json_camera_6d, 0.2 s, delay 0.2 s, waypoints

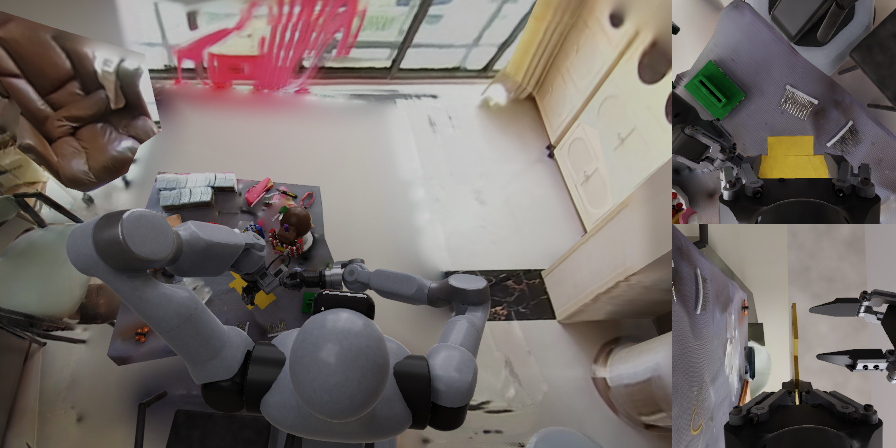R -222 185 1236, -100 3 -7, 4 -52 -85, 4. L -219 220 1181, -1 53 85, -72 58 -37, 71. Camera 1291, 1 -52 -86
{"right": {"position": [-0.222, 0.185, 1.236], "rotation": [0.064, 0.854, -0.516, 0.039, -0.519, -0.854], "gripper": 0.004}, "left": {"position": [-0.219, 0.220, 1.181], "rotation": [0.693, 0.618, -0.372, -0.721, 0.584, -0.372], "gripper": 0.071}}

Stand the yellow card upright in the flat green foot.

{"right": {"position": [-0.190, 0.185, 1.229], "rotation": [0.009, 0.687, -0.727, -0.079, -0.724, -0.685], "gripper": 0.000}, "left": {"position": [-0.226, 0.174, 1.163], "rotation": [0.692, 0.620, -0.370, -0.722, 0.587, -0.366], "gripper": 0.072}}
